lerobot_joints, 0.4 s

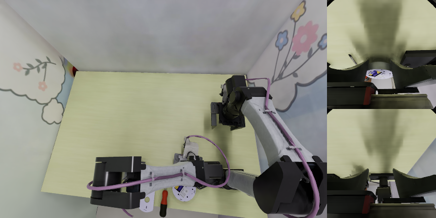R joints 5 89 63 -65 1 4, 222 -212 96, -1 -1 -100, 1 -100 1, 80. L joints -84 104 61 -48 -1 -81, 2 -62 14, 2 3 -100, -4 -100 -3, 71. Camera 64 9 736, 32 8 -94, 10 -99 -5
{"right_j1.pos": 4.6, "right_j2.pos": 89.0, "right_j3.pos": 63.2, "right_j4.pos": -65.1, "right_j5.pos": 0.7, "right_j6.pos": 4.3, "right_grip.pos": 92, "left_j1.pos": -83.7, "left_j2.pos": 104.0, "left_j3.pos": 60.6, "left_j4.pos": -48.1, "left_j5.pos": -1.4, "left_j6.pos": -81.1, "left_grip.pos": 81}

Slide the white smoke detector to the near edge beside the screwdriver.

{"right_j1.pos": 4.6, "right_j2.pos": 89.0, "right_j3.pos": 63.2, "right_j4.pos": -65.1, "right_j5.pos": 0.7, "right_j6.pos": 4.3, "right_grip.pos": 92, "left_j1.pos": -92.0, "left_j2.pos": 101.8, "left_j3.pos": 59.5, "left_j4.pos": -48.3, "left_j5.pos": -1.4, "left_j6.pos": -90.7, "left_grip.pos": 80}
